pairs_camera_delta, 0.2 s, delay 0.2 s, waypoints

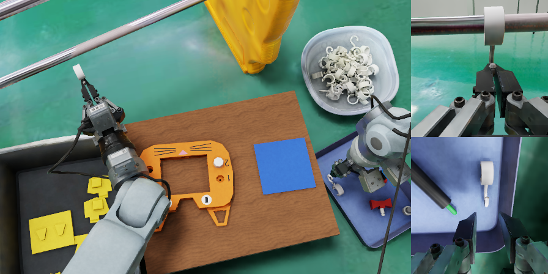R 327 87 1169, -11 32 94, -84 48 -26, 25. L -255 -117 983, -47 -83 31, 88 -43 17, 4. Camera 1193, 0 -35 -94

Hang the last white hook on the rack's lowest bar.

R: position x=+0 y=+5 z=+14 rotation rx=+0.0 ry=+0.1 rz=+0.2 grip=-10 | L: position x=-5 y=-14 z=+5 rotation rx=+0.2 ry=+0.2 rz=+0.1 grip=-4
